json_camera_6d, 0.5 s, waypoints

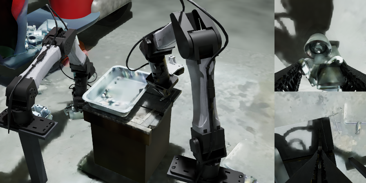R 105 11 1256, 22 65 73, 75 37 -55, 7. L -285 82 1654, -17 83 53, 22 56 -80, 66. Camera 751, 0 -82 -58
{"right": {"position": [0.105, 0.011, 1.256], "rotation": [0.625, -0.668, 0.404, 0.748, 0.366, -0.553], "gripper": 0.007}, "left": {"position": [-0.285, 0.082, 1.654], "rotation": [0.961, 0.016, 0.274, 0.220, 0.556, -0.801], "gripper": 0.066}}

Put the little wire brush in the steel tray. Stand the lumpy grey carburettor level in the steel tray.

{"right": {"position": [0.089, -0.048, 1.206], "rotation": [0.603, -0.674, 0.427, 0.772, 0.360, -0.524], "gripper": 0.000}, "left": {"position": [-0.287, 0.030, 1.611], "rotation": [0.960, 0.014, 0.281, 0.227, 0.552, -0.803], "gripper": 0.026}}
